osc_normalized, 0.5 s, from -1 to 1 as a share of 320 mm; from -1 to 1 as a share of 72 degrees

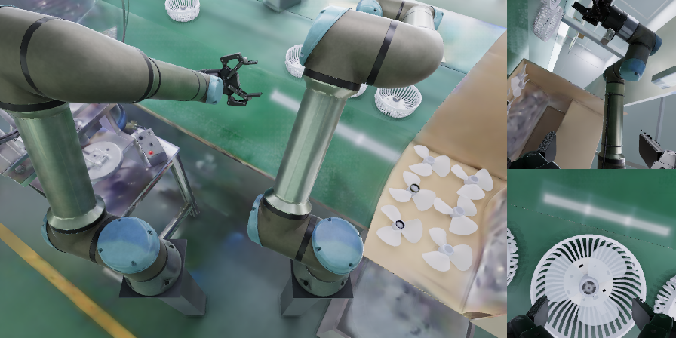R 719 -421 107, 0 -1 -100, 30 95 -1, 87. L 479 -61 250, -7 -98 17, 49 12 86, 88. Camera -210 -40 864, 53 -1 -85, 0 -100 1

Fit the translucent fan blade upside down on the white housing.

done
